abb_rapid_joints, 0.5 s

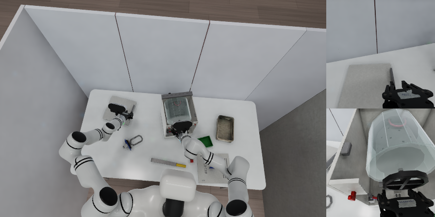R joints 47 110 -131 -93 16 76 59, 425 -42 118, 55 14 -82, 24 -97 -1, 61. L joints -56 -70 -2 -71 -5 12 68, 513 286 93, 63 -11 -77, -17 -99 0, 26. Camera 34 44 1269, 41 2 -91, 9 -100 2
T_ROB_R: MoveAbsJ [47.4,110.5,-130.8,-92.6,15.8,75.9,59.3], vmax, fine, tool0;
T_ROB_R: g_MoveTo 61.4;
T_ROB_L: MoveAbsJ [-55.5,-70.4,-2.5,-70.8,-4.7,12.5,67.8], vmax, fine, tool0;
T_ROB_L: g_MoveTo 25.6;

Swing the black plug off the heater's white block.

T_ROB_R: MoveAbsJ [45.5,113.7,-137.7,-99.7,10.6,82.5,66.7], vmax, fine, tool0;
T_ROB_R: g_MoveTo 61.8;
